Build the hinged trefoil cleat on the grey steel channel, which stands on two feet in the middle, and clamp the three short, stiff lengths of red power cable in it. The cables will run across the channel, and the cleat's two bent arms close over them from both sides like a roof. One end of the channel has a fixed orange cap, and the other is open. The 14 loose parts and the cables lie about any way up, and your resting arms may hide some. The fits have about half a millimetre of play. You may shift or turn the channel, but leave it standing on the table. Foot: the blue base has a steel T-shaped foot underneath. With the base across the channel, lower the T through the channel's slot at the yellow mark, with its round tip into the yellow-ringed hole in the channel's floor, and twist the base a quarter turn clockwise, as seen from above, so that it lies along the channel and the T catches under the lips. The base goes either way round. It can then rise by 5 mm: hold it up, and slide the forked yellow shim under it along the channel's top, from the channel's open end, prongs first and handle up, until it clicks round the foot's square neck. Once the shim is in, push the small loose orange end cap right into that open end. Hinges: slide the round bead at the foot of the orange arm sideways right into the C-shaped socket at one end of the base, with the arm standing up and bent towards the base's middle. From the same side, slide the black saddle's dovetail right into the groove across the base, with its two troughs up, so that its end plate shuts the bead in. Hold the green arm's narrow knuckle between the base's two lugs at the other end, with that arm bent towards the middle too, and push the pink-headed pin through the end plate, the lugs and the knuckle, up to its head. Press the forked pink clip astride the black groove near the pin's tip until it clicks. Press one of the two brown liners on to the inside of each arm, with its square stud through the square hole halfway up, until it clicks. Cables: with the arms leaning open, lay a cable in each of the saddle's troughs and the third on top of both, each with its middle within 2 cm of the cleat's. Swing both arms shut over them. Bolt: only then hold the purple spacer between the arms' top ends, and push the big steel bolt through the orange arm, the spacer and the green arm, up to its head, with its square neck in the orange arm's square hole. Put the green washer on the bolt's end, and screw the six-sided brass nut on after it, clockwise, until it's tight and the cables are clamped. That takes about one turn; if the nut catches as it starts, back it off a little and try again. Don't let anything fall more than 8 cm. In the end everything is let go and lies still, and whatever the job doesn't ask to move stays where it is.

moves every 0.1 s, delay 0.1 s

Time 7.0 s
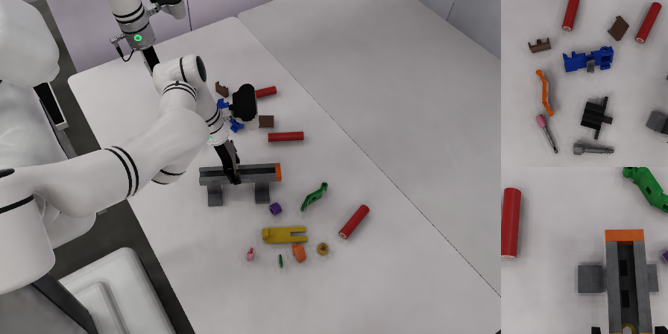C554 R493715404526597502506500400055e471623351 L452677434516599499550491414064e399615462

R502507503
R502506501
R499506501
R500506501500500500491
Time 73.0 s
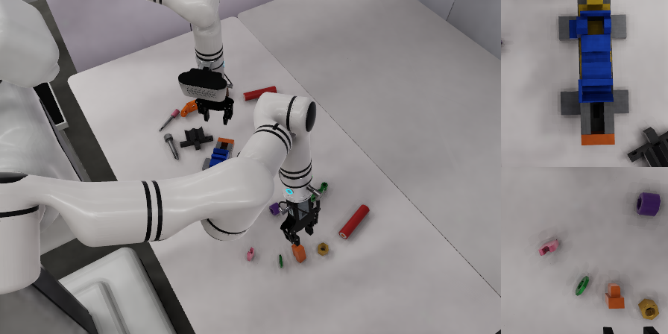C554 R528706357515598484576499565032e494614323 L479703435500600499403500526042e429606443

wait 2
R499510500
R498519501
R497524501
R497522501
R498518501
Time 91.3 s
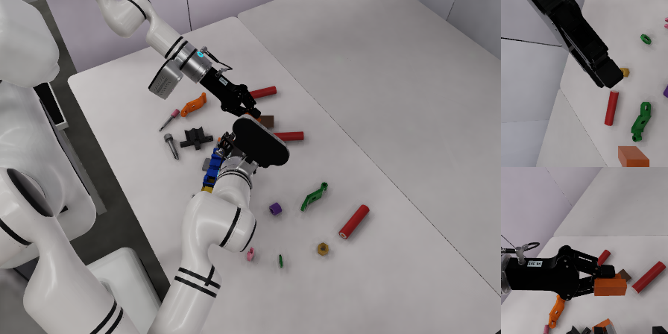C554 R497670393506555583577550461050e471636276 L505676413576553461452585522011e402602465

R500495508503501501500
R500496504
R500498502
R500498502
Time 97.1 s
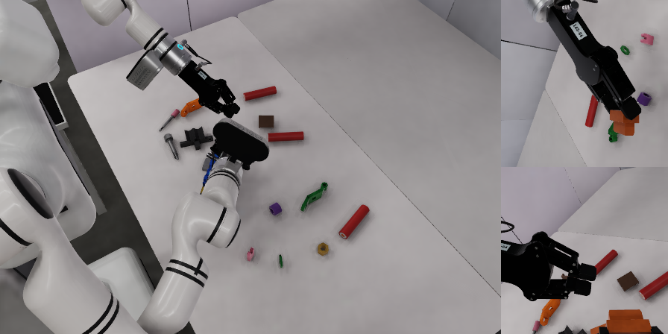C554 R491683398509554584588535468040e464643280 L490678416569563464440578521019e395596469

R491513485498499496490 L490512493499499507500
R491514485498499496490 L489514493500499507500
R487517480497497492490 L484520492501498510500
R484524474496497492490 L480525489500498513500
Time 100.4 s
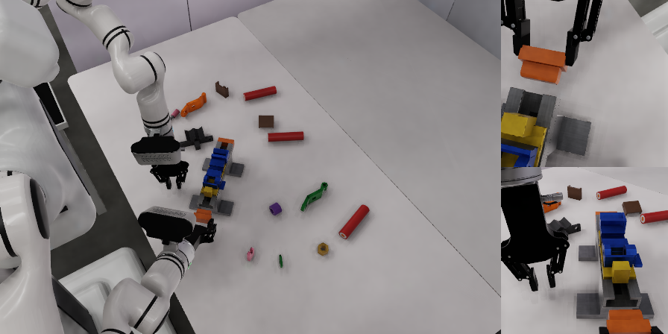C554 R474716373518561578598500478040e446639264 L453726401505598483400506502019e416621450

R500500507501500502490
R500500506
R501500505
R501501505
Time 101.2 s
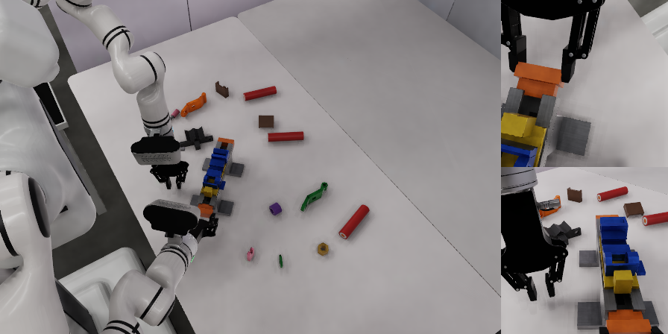C554 R474716377516560578598501479040e446641266 L453726401505598483400506502019e415621450

hold
R501500504499501501490
R501500506
R501500505
R501500504
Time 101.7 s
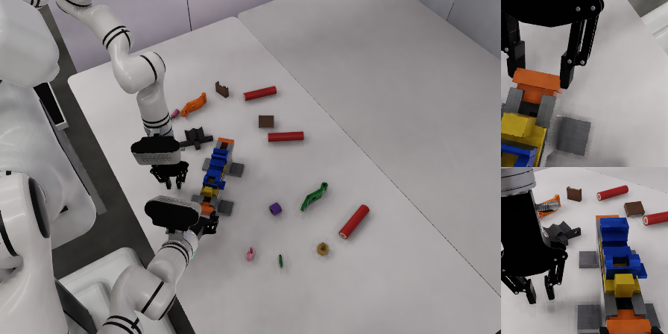C554 R474716378516561577598501478040e445642268 L453726401505598483400506502019e415621450

R501500504
R501500503
hold
hold
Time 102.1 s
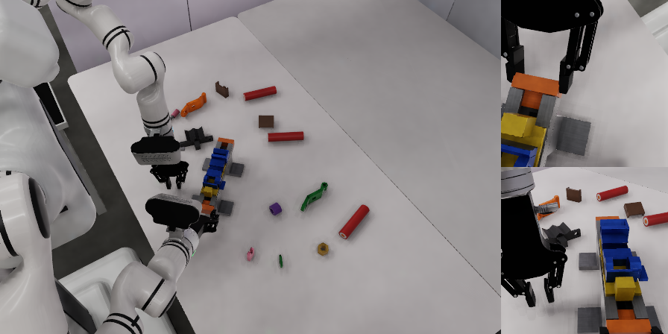C554 R475716379516561577598502478040e445643268 L453726401505598483400506502019e415621450

hold
R500500500500500500514 L501499507502503498500
R500500500500500500506 L502497515503506497500
L503495527505510496504
L504494534506512495500
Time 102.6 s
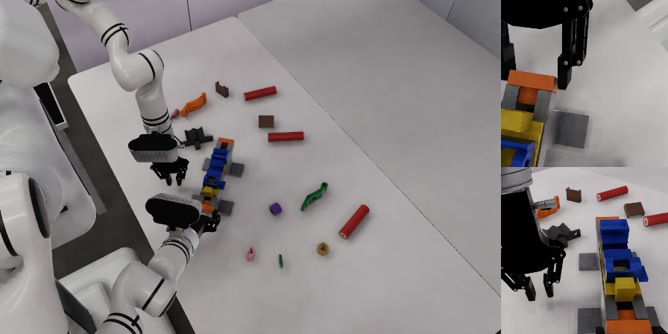C554 R475715379516561577598502478046e445643268 L453725406507599486401509511020e414619452

R500500499 L505493538507513494500
L505493539507513494500e485492514
L503495529506509496500e487497510
R499497495 L501495529506508497500
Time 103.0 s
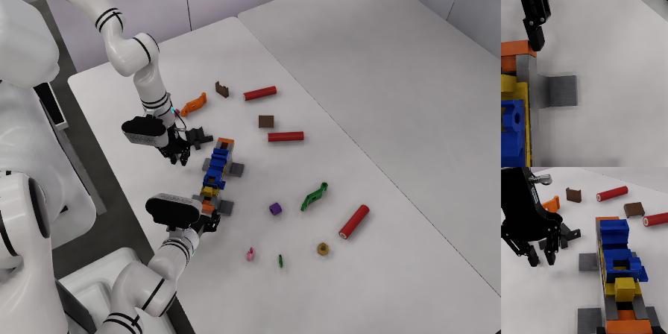C554 R475715379516561577598502478046e445642268 L455722420513599494406514530022e410615457

R498495492 L503493532507512496500
R498497492 L504494530506509496500
R497494489 L503494529506509496500
R496490486 L504494534507512496500e486494509
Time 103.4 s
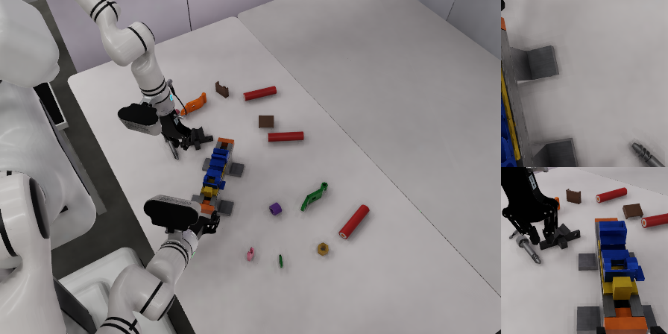C554 R474713377517561578598501478046e444640266 L456720430518598499413516546022e406612461

R497494486 L503495529506509497500e487498507
R498499492 L501495529506508498500
R499500497 L502493534508512497500
L503494529507508497500
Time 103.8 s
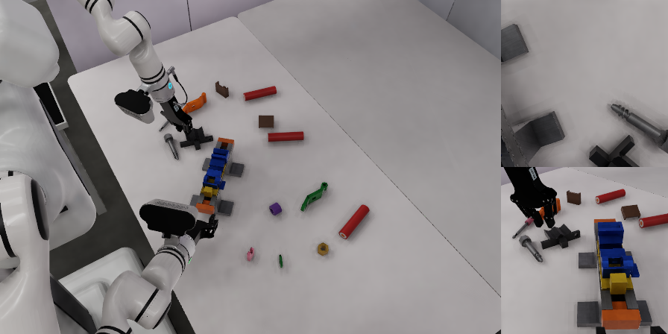C554 R474711374517561577598501478046e444638263 L458718443522597506423514562022e402609464

L503494529507509498500
L504493532508512498500
L503494530507508498500e487499505
L503494526507508498500e487502504
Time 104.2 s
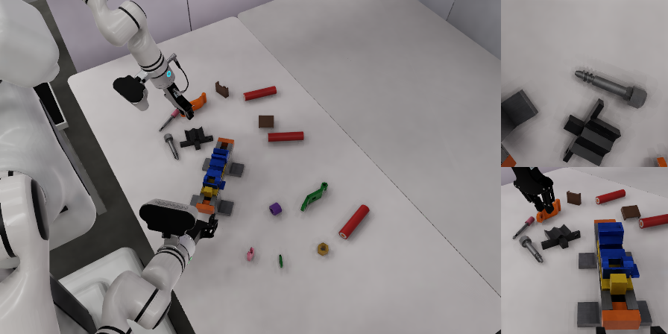C554 R474711373517561577598501478046e444638263 L460715454527596512433510574022e399606466

L500497525506507499500
L501496524506506499500
L502496520505505499500
L501497516504505499500
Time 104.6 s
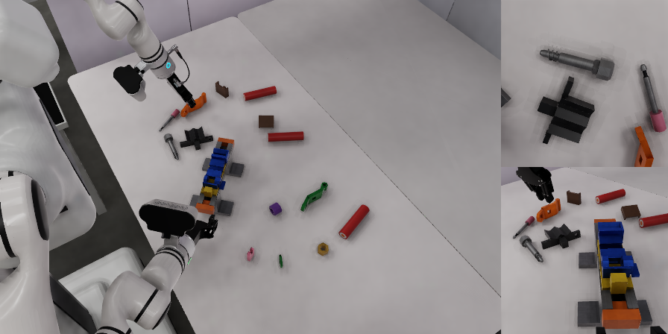C554 R474711373517561577598502478046e444638263 L460714462529594516441504581022e396605467

L501497514503504499500
L500497511503503500500
L501498510502502500500e494503501
L502498509502502499500e493504501
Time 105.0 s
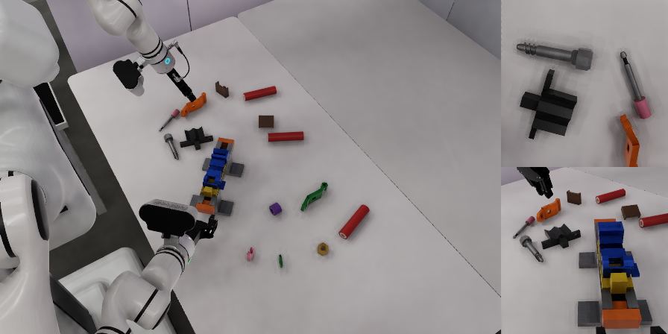C554 R473711373517561577598502478046e444638263 L461713467531593518446501584022e395604467

L498500508502501500500
L499499507502502500500
L501498506
L501498504
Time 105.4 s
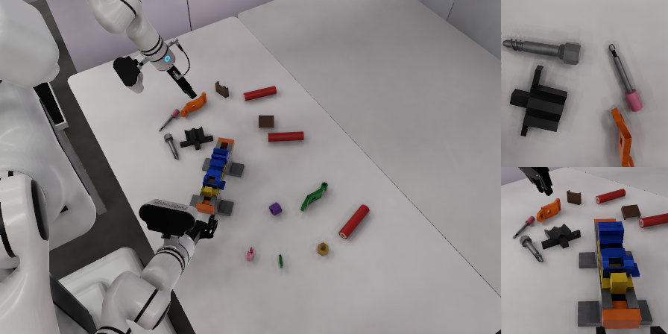C554 R473711373517561577598502478046e444638263 L461713469532593520448500585022e393605468

L500499502
hold
hold
hold
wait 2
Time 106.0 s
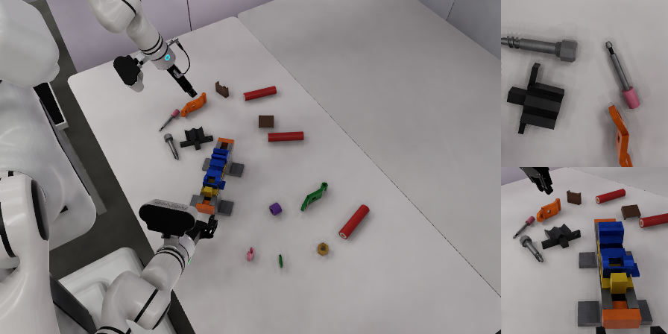C554 R473711373517561577598502478046e444638263 L461712470532593520448500585022e393605468

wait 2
L501509501
L501518501
L500524499499501499500
L501523498
L500519499
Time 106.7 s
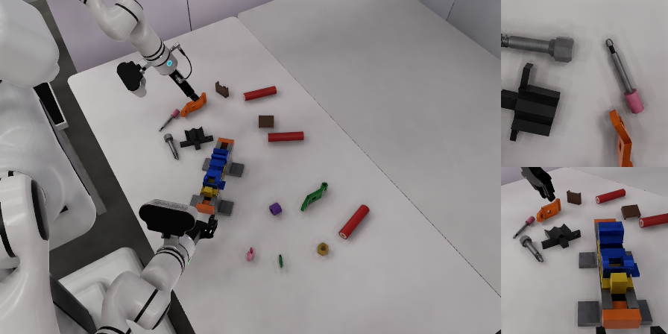C554 R473711373517561577598502478046e444638263 L461720471533592520448500585022e394610466

L502515498
L503513499e500515495
L503511499e499514495
L500510499
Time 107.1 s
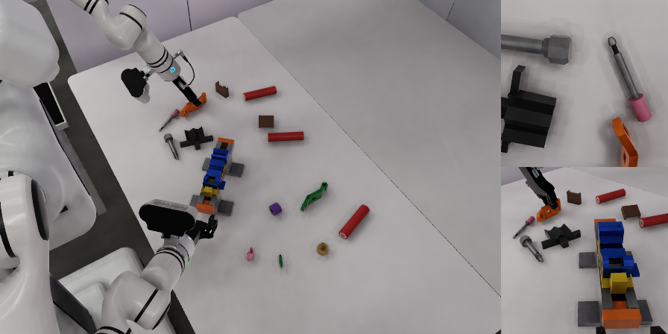C554 R473711373517561577598502478046e444638263 L463725471533592520449500586022e394614465

L500506499
L501505499499499500490
L502507499499499500490
L502506498500500500494
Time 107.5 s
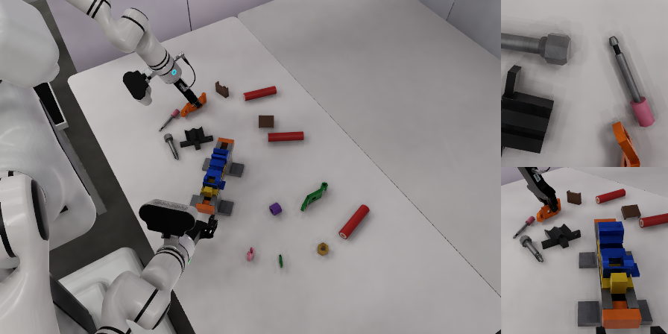C554 R473711373517561577598502478046e444638263 L463727472533592520448501585016e395616464

L501505498500501500495
L501504499500500500495
L500503499500500500489
L500503498499500501491
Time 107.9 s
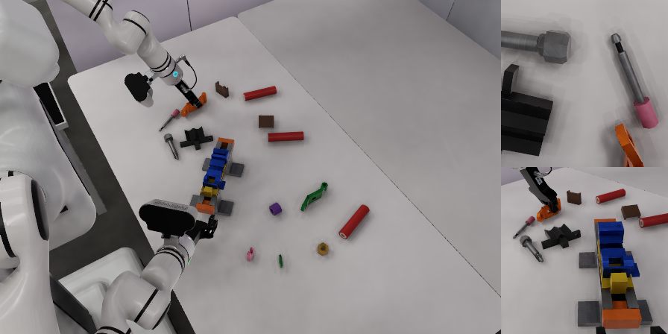C554 R473711373517561577598502478046e444638263 L464728472534592520448500585009e395618463

L499502498499500501492
L499502498500500500492
L498502497500500500492
L498502497
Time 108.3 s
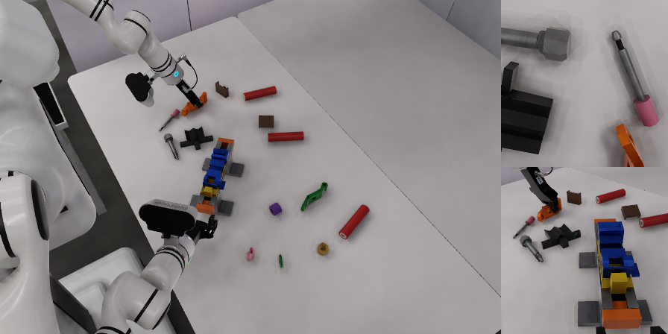C554 R473711373517561577598502478046e444638263 L464728472534592520448500585009e396618463

L498502498
L498502498
L499502498
L499502498
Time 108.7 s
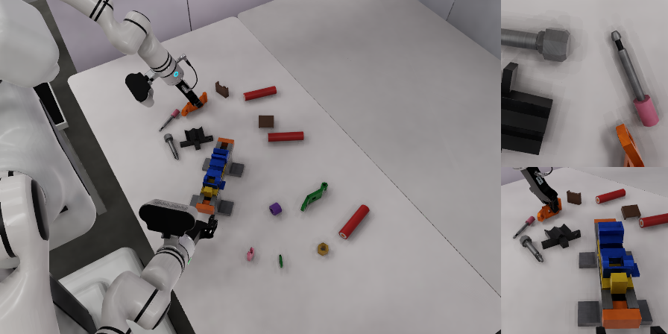C554 R473711373517561577598502478046e444638263 L464728472534592520448500585009e396618463

L499502498
L499502498
L499502498
L499502498
L499502498
L499502498
L499502498
R499496502499500503500 L499494497
R498492503499500506500 L499486497
R497489506498500510500 L501482497498496497492
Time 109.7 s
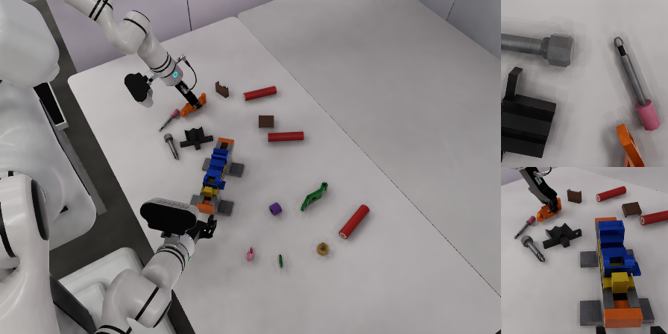C554 R473709374514563577597506477046e445638263 L463727470532593519448501585009e394617464

R497490507496501513500 L504481498497493494492
R496490509496500514500 L503488494495490493492
R494490510496500516500 L503492491493487492492
R495491510494501516500 L502494488492486491492
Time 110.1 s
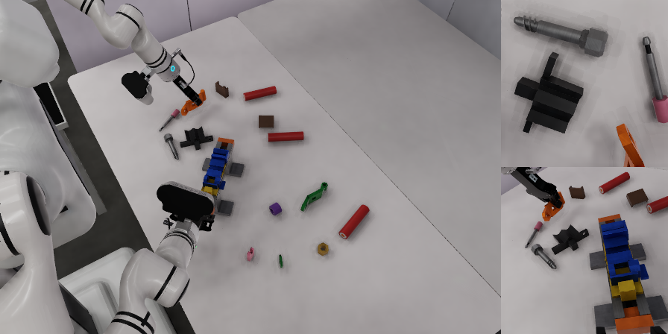C554 R471706376500569572592527474046e453638266 L465721467539591516436514575009e389616465

R495492511494501516500 L502495488491486491492
R494492512494500515500e536497520 L502495487491487492492
R495493511493501515500e535495522 L503495486491487491492
R497494510492501514500 L503495485490487491492
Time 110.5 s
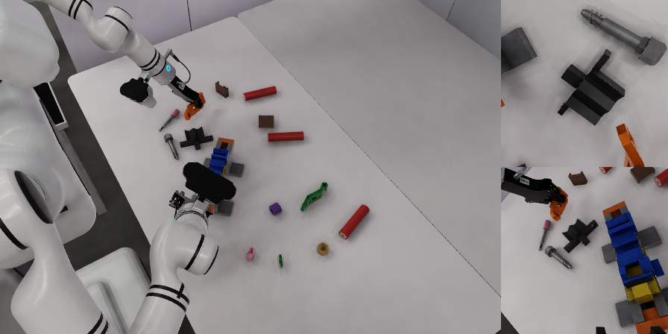C554 R468704380485574565582546467046e466638274 L466719462547587513425532557009e382621464

R496495510492501515500 L502495485489487492492
R495495511492501515500 L504494485489487492492
R494495512491502514500 L504495485489487492492e479519486
R494496512490502514500 L503495485488487492492e479519485
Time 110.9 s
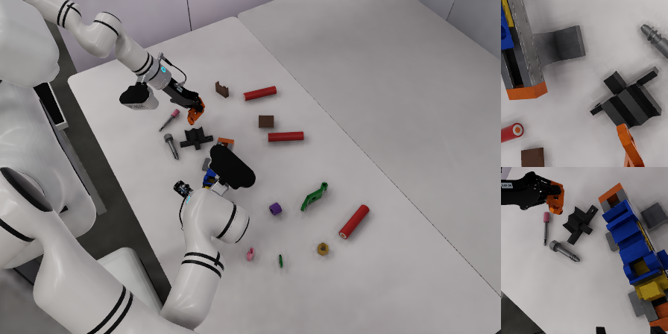C554 R466703382470577556568559456046e477636285 L467717455555583509420549535009e374627460

R494496512490502514500 L502495485487487492492
R494497512490502514500 L503494486488487492492
R493497512490502513500 L504494486488487492492
R493498511489502513500 L504494484487488492492
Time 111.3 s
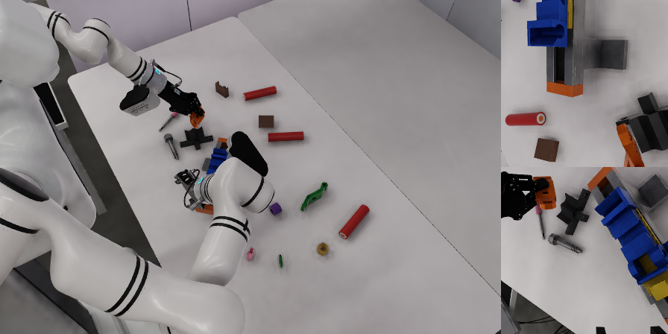C554 R464703386456577545552563443046e484634298 L468715449562578505422561509009e366634454

R493499511488502513500 L504494485487488492492
R493501512488502512500 L504493486486488493492
R492502512488501512500 L504493486486489493492
R492504511489501510500 L504493487486489493492
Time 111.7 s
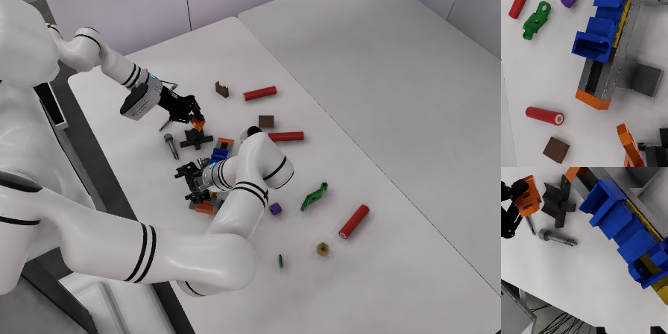C554 R462704388443575533538560429046e486631314 L469713443569572501429568483009e361639447

R492505511490501508500 L503494486485489494492
R494503507495500505500 L504493486485489494492
R495499504 L505492487485489493492
R498498502 L504492487485490493492
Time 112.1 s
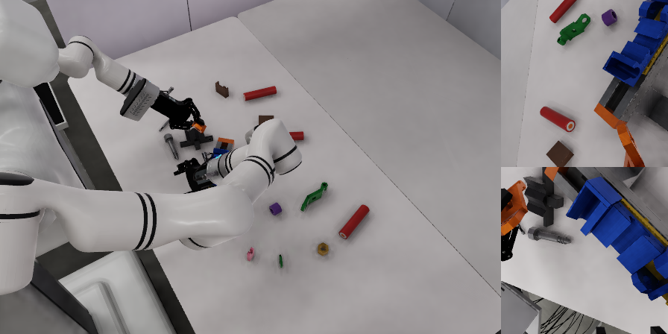C554 R461706391438573527533556424046e486628325 L470711437574567497438567460009e357641442

R499499501 L503493488485490494492
L503495488484490495492
L503495487484490495492
L503494487484491495492
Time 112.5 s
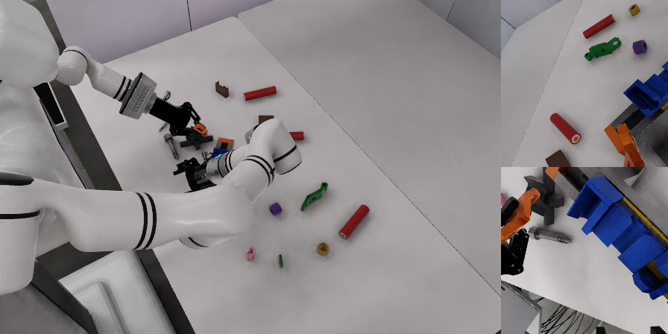C554 R460706391438573527532556424046e486628326 L472708431581559493452558434009e354643437

L503494487483491495492
L503494489484492496492
L502495489484492496492
L502494489484492496492
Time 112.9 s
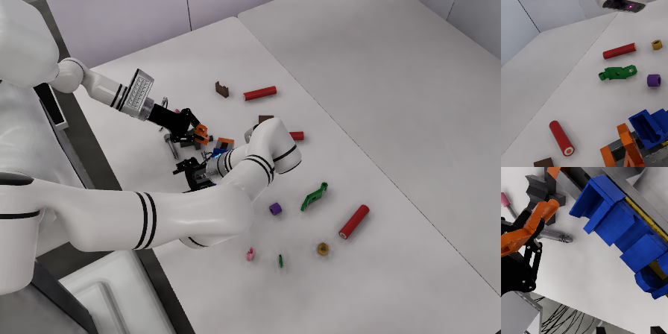C554 R460705391437573527533556424046e486628326 L473706424585552489463543418009e353643436

L503494491484493496492
L503496496491496497492e506493515
L502496499494498498492
L502495495491497498492
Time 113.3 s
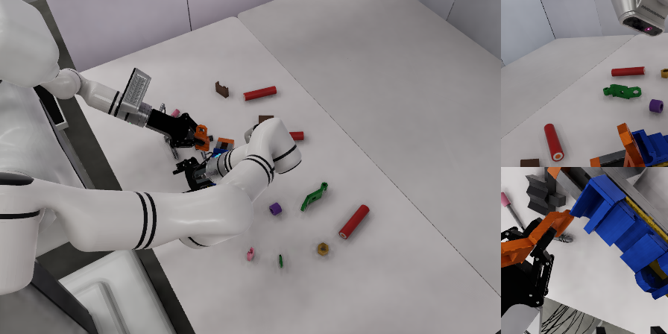C554 R460705391437573527533556424046e486628326 L473705419588545486472525407009e355641441

L503495497493497498492
L503496498494498498492
L502497497494498498492e508496510
L503495498494498498492
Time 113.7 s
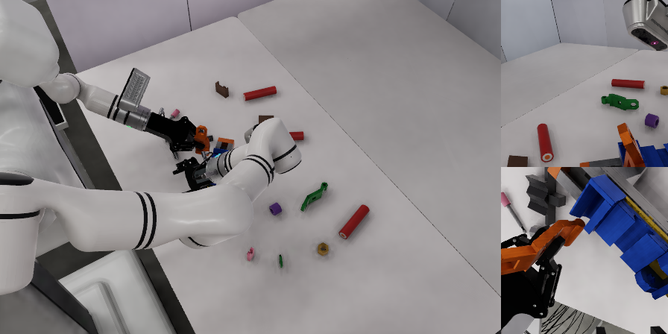C554 R460705391437573527533556424046e486628326 L474704417589542484476515404009e357639445

L503495496493498498492
L502496498496499498492
L502497500
L501498502
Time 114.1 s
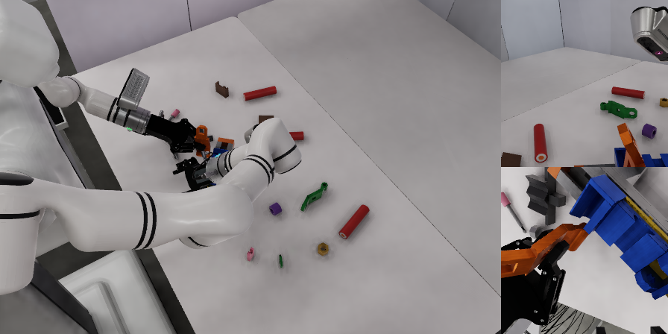C554 R460705391437573527533556424046e486628326 L474703416590540483479508403009e360639447

L501498502
L501498501
L501498501
L501498501
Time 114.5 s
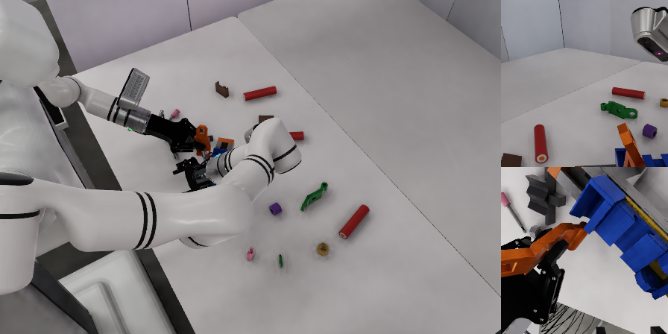C554 R460705391437573527533556424046e486628326 L474703416590539483479508403009e360638447

hold
hold
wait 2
L502499499499502500492
L504499499497504499492
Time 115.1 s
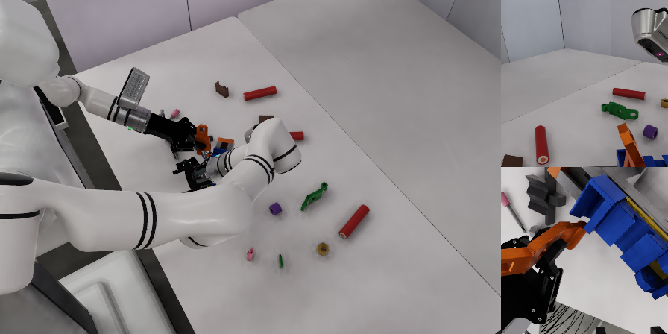C554 R460705391437573527533556424046e486628326 L475703415590539482478506403009e361638448

L505500501499503499492
L506499502
L504500500
L504501499
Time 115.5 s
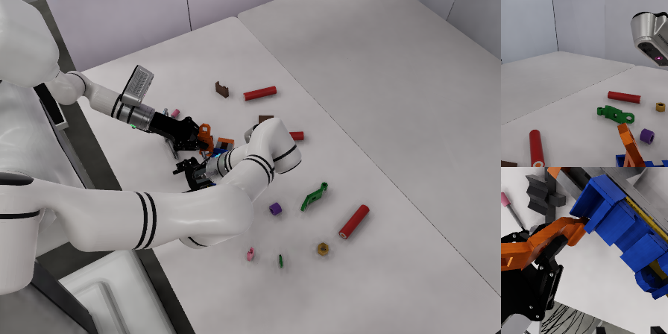C554 R460705391437573527533556424046e486628326 L476702416590538479475506403009e365636451

L503501499
hold
hold
hold
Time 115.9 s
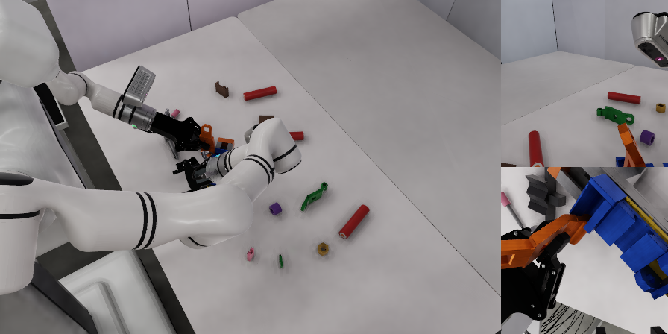C554 R460705391437573527533556424046e486628326 L477703415590538479475506403009e366637451

L505501499
L509500498
L511500497
L510500497
L508500498
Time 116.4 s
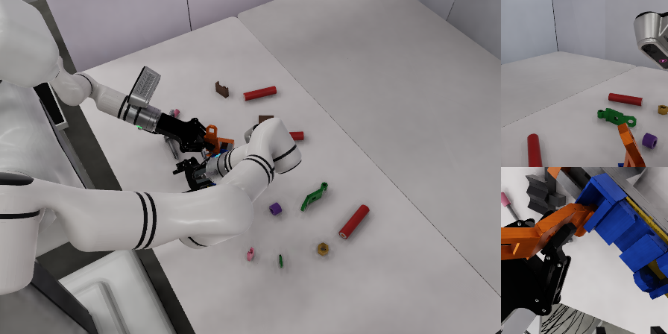C554 R460705391437573527533556424046e486628326 L481703415590538479475506403009e368638450

L506500498499501500492
L507500498
L506500499
L505500499
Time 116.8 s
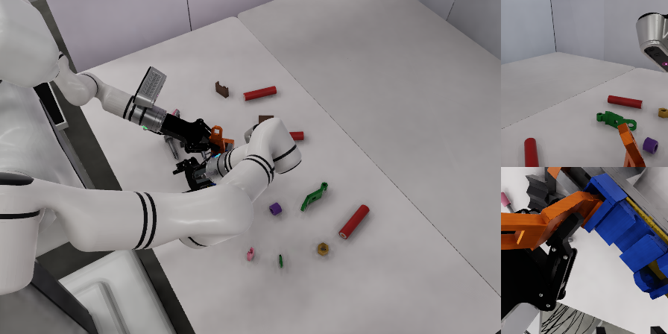C554 R460705391437573527533556424046e486628326 L483703414590538478474505404009e370638450

L505500499
L503500499
hold
hold
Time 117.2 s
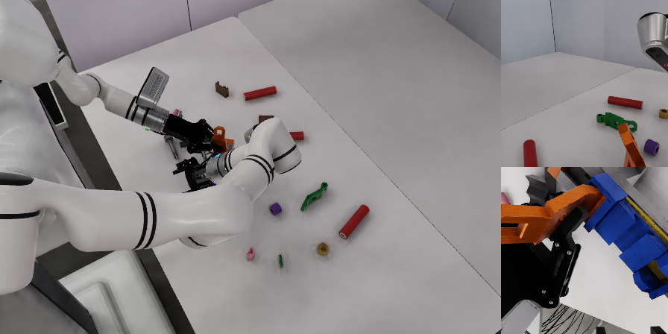C554 R460705391437573527533556424046e486629325 L484703414590538478474505404009e372638451

hold
R498500492 L501501501493500502492
R496500485 L501501503487500503492
R496503473 L501501503492502502514
R494503466 L501501502495502502509
R494503464 L500501502497501501506
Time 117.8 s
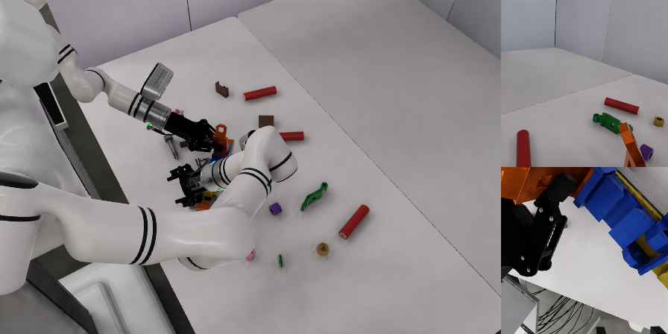C554 R457705383437573527534557425046e486631315 L485703414588538472475488404018e377634455

R495503466 L500500503e495501499
R499502480 L497500502e490503497
R501502492 L494501501
L488498502
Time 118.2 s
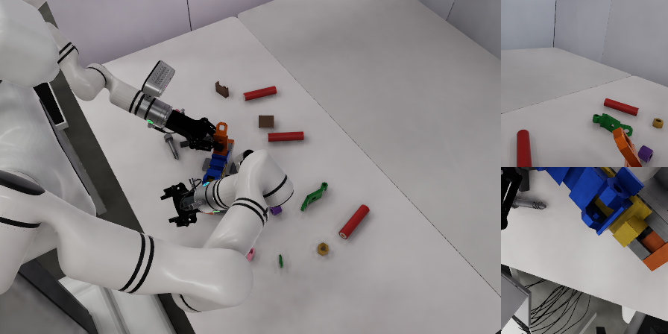C554 R455705374437573527533556424046e485633305 L485703415588537472474488404018e377634455

L483495506
L482497509505502503500
L484499510508503505500
L488503512510505508510
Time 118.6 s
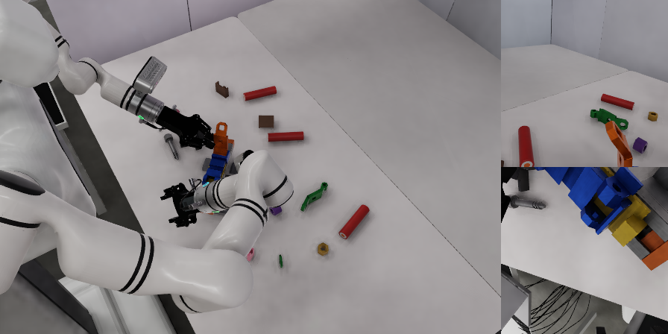C554 R455705374437573527533556424046e485633305 L479700417586541471472493404018e372630458

L489508512512508510510
L492506512514509510506
L493505512515510510500e502487508
L490507510512510511500
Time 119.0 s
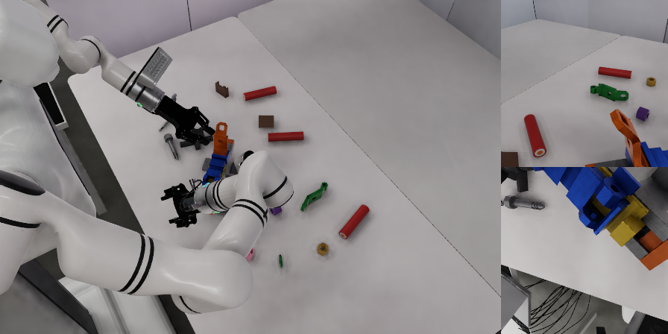C554 R455705374437573527533556424046e485633305 L475703421575559471460506409027e373623462

L491507513513511510500
L494505513513512509500
L494505513513512510500
L496503514513513510500
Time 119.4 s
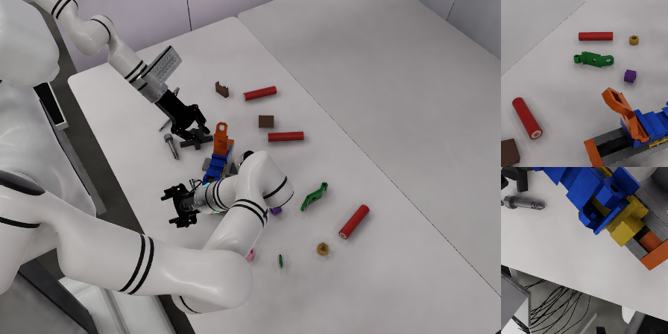C554 R455705374437573527533556424046e485633305 L471707425560574471444514419027e382613467

L496503515512513509500
L499501516511513509500e524482500
L498502514510513510500e514497497
L492507510508512511500
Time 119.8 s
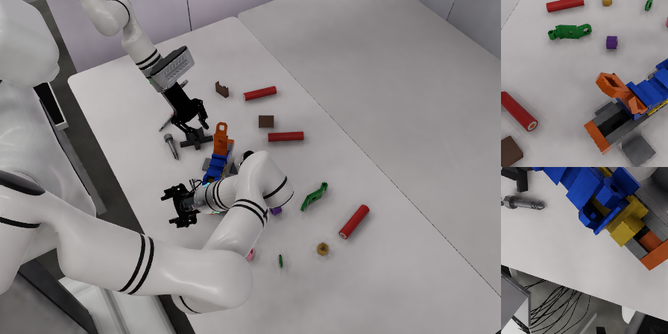C554 R455705374437573527533556424046e485633305 L469709431543586474426518435027e395604468

L491508510508513511500
L494506510507514511500
L495505509506514510500
L497503504503508506500
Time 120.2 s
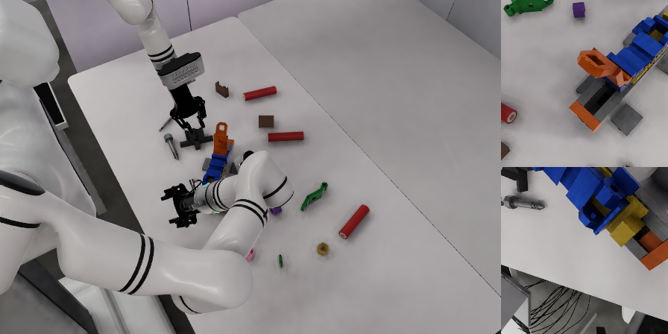C554 R455705374437573527533556424046e485633305 L466712436524594477412511454027e402604465

L498503503503506505500
L496503506503508506500
L497503505503508506500e513507492
L497503503502505505500
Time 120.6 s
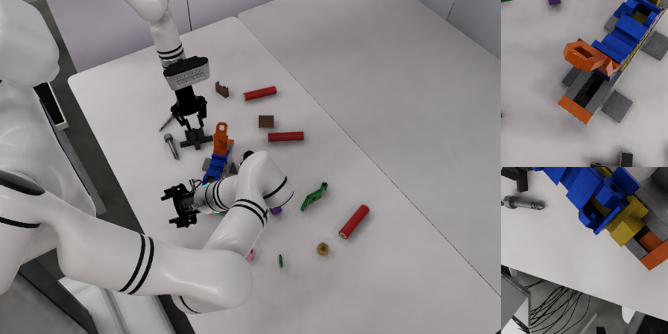C554 R455705374437573527533556424046e485633305 L465712438515597479407506464027e408604462

L496504503502506505500
L496503505502507506500
L497502504502507505500
L499501501501503503500
